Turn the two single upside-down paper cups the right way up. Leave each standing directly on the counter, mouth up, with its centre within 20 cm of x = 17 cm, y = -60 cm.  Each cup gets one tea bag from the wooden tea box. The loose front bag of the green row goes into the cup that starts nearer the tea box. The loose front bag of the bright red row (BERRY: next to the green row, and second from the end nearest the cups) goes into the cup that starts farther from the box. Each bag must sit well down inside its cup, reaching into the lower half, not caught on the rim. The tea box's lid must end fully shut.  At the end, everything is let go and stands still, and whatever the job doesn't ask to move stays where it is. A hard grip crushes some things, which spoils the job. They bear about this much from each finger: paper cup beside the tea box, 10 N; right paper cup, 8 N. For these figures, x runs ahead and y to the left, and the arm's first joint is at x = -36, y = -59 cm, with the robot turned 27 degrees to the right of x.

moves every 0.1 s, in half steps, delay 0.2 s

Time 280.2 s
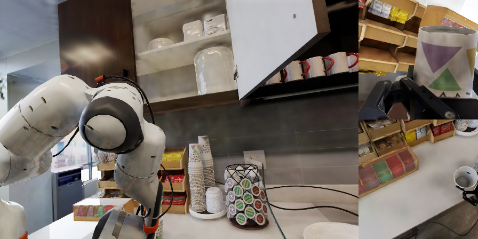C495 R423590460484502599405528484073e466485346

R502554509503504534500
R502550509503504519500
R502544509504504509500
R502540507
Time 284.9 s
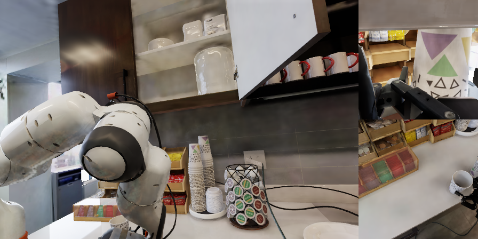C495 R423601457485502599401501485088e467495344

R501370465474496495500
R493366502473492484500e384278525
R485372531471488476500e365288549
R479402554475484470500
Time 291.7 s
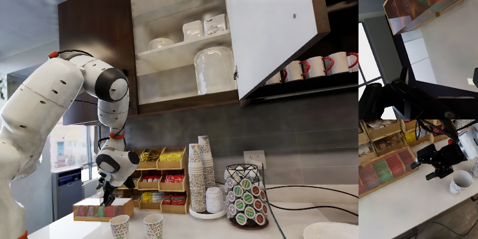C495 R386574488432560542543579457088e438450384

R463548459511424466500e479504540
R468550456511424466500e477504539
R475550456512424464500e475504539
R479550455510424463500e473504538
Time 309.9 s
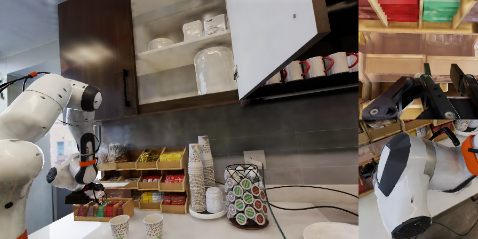C495 R373573529526547584404501529033e400453414

R486510492493496504500
R476516465493496504500
R472542443486496507500
R472564428479498509500
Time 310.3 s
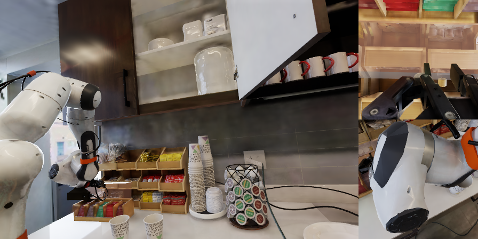C495 R373570531525547585404501528033e400452413

R478566436479500509500
R480572445477500510500
R480574451472498511500
R480562466466472474500
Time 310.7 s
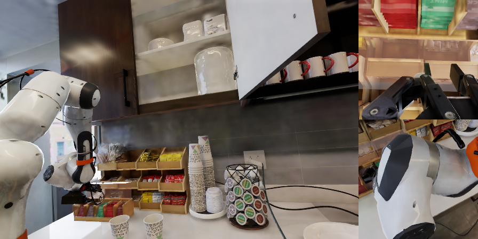C495 R370575523525552582404502528033e399451412

R485550479461446438500
R488538491458424410500
R486528498460412396500
R482520504459408392500
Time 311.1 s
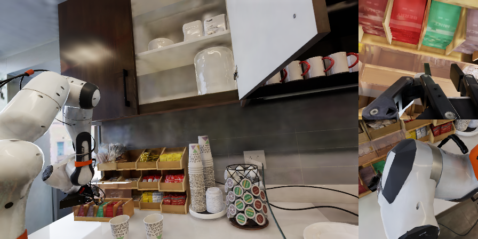C495 R370581517524559577404528508033e398451412

R482514506460404388500
R484530512463422413500
R487548517465438437500
R490562522468454458500
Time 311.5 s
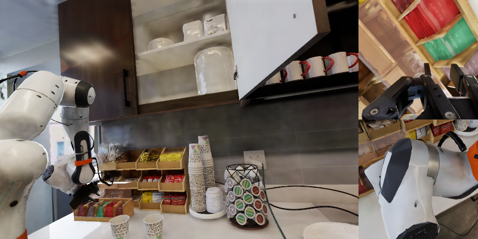C495 R370581518524559577434568468033e394450412

R491572525468464471500
R489576524473472478500
R485570519478480488500
R483566516482482491500
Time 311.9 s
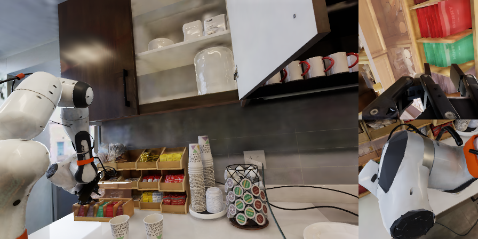C495 R371584519522563574462576447033e392451414

R481562516483484493500
R484560514483484493500
R484560514483484493500
R484560514481484493500
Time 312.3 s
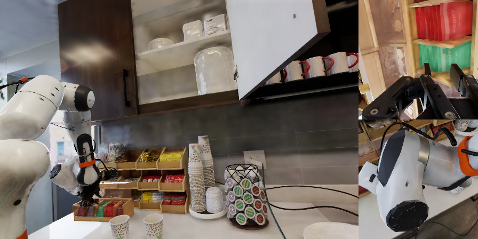C495 R371587521522565572472575441033e392454416

R484560512483484493500
R482554512486488496500
R481550507488492499500
R482546506489494501500
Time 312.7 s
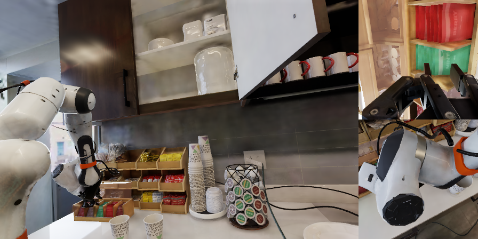C495 R372590523522568570479574436033e392456418

R482542504491494502500
R482542504491494504500
R485542502491494504500
R485542502491494504500
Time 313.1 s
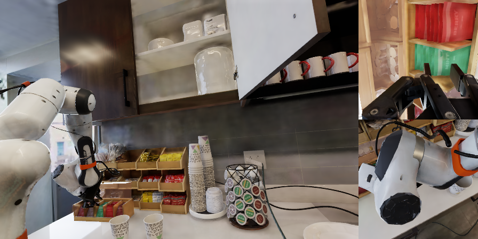C495 R371591523522568570480573435033e391457419

R485542502491494504500
R483540502493496504500
R483540502493496504500
R483540502493496504500
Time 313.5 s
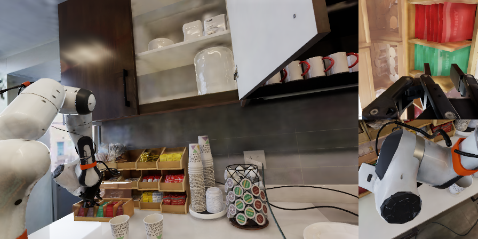C495 R372591523522568570480573435033e391457419

R483540502493496504500
R483540502493496504500
R483540502493496504500
R486538505493496502500
R490528506
R495516505
R497506503
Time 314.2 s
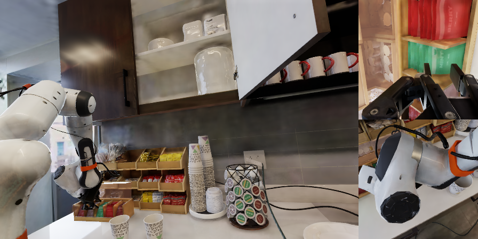C495 R370594523520570568480571433033e391459420

hold
hold
hold
hold
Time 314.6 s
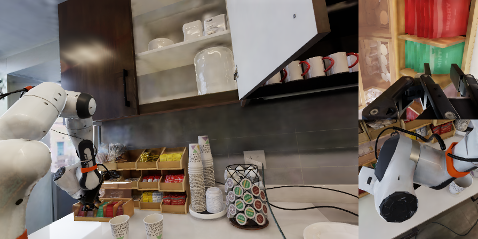C495 R369596524519571568480571432033e390461421

hold
hold
R506508516500500500516
R508514531500500500516
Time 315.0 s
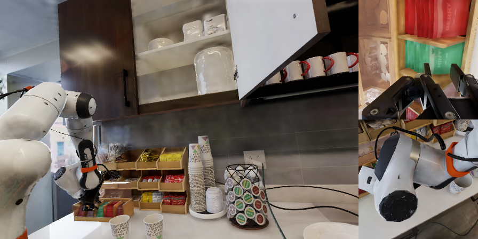C495 R369596524519571568481571432033e390461422

R510516534500500500513
R506526531
R503530526
R501526519
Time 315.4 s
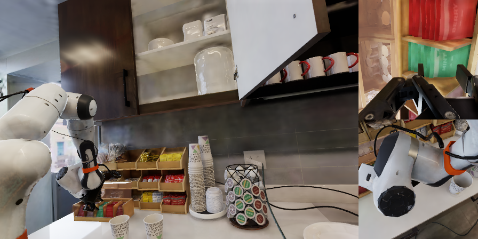C495 R371597527520571568481571432049e391463423

R501524513
R500522508
R499520504
R499520504
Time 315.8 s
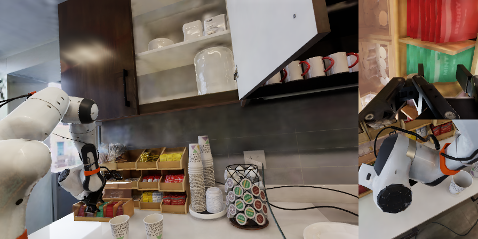C495 R371600529520571568481570432049e391466425

R499518504
R501514504
R501512504
R501512504
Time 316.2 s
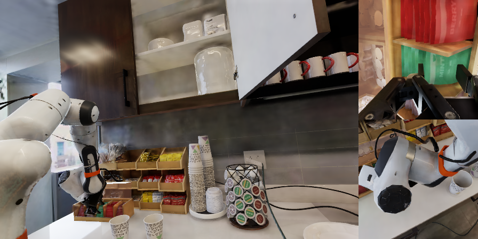C495 R371603529520572567481570431049e391468426

R501512504
R500512506
R500508506
R500506506
